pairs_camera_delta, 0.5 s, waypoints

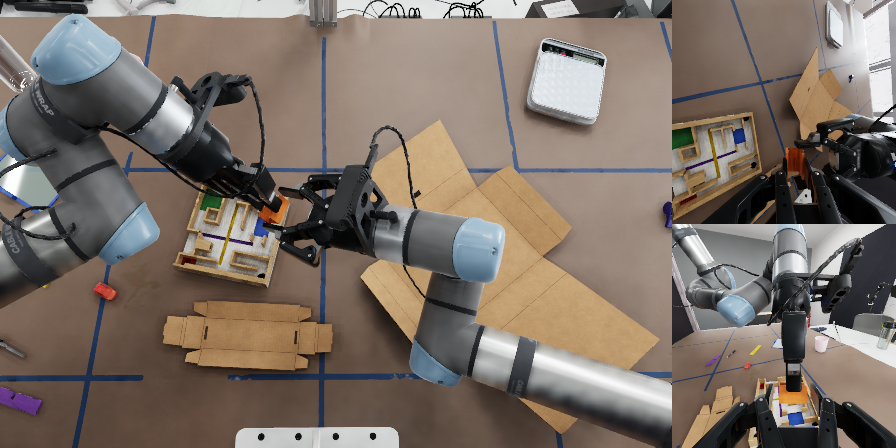R -89 -22 658, -88 -18 44, 34 -88 33, 59. L -104 -32 654, 55 47 69, 76 7 -65, 27. Camera 792, 1 -35 -94

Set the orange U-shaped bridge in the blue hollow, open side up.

R: position x=+85 y=+10 z=-21 grip=-19 | L: position x=-19 y=-4 z=+26 rotation rx=+3.9 ry=-13.7 rz=+1.6 grip=-27
